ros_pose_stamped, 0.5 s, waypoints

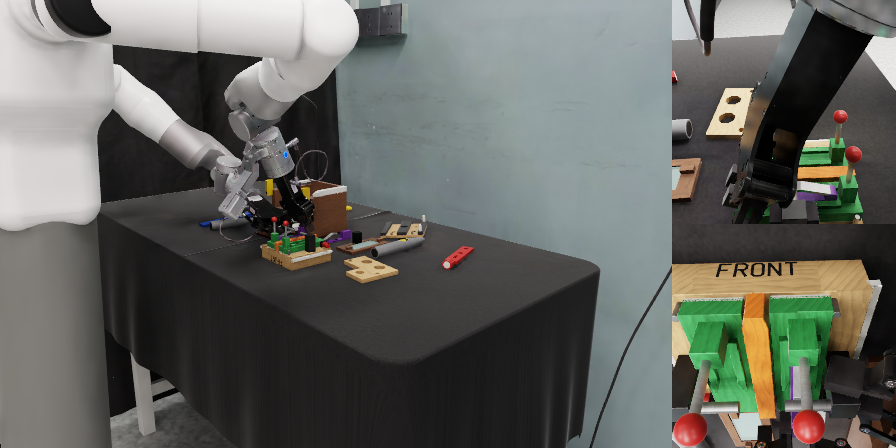R 446 -76 57, 43 -1 -90, 1 100 0, 9. L 410 -48 47, -1 -95 -31, -100 1 0, 16. Camera -209 -975 360, 61 75 -26, 77 -63 -1
right_pose: {position: {x: 0.4460, y: -0.0756, z: 0.0569}, orientation: {x: 0.005, y: 0.976, z: -0.003, w: 0.219}}
right_gripper: {position: 0.0095}
left_pose: {position: {x: 0.4097, y: -0.0479, z: 0.0470}, orientation: {x: 0.570, y: -0.576, z: 0.412, w: 0.418}}
left_gripper: {position: 0.0160}

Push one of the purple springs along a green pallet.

right_pose: {position: {x: 0.4428, y: -0.0759, z: 0.0571}, orientation: {x: 0.005, y: 0.974, z: -0.002, w: 0.225}}
right_gripper: {position: 0.0000}
left_pose: {position: {x: 0.4097, y: -0.0476, z: 0.0463}, orientation: {x: 0.570, y: -0.576, z: 0.411, w: 0.418}}
left_gripper: {position: 0.0000}
